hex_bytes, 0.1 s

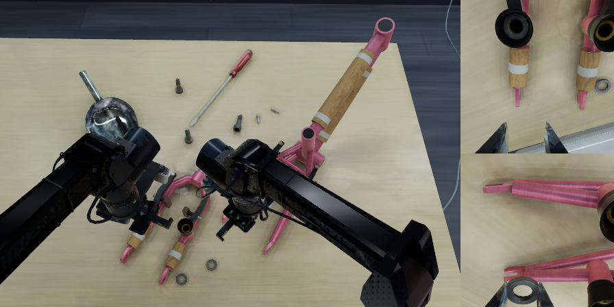R 47 743 291, 10 99 10, 67 -14 72, 23. L -183 717 261, -2 100 -2, 91 1 -40, 28. Camera 849, 0 86 50, 100 0 0

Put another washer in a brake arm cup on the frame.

78A8D078876480A80BE4780D89C83F810801A619BD
